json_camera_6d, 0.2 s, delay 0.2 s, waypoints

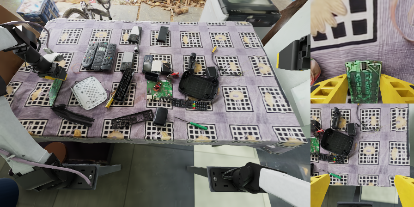R 355 -99 303, 0 -5 100, 100 2 0, 94. L -481 -128 631, 0 37 93, 100 8 -3, 41. Camera 542, 0 -42 -91
{"right": {"position": [0.355, -0.099, 0.303], "rotation": [0.020, -0.999, -0.046, 1.000, 0.020, -0.001], "gripper": 0.094}, "left": {"position": [-0.481, -0.128, 0.631], "rotation": [0.083, -0.926, 0.368, 0.997, 0.076, -0.034], "gripper": 0.041}}

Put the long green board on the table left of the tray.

{"right": {"position": [0.355, -0.099, 0.303], "rotation": [0.020, -0.999, -0.047, 1.000, 0.020, -0.001], "gripper": 0.094}, "left": {"position": [-0.483, -0.127, 0.631], "rotation": [0.078, -0.927, 0.368, 0.997, 0.074, -0.025], "gripper": 0.000}}
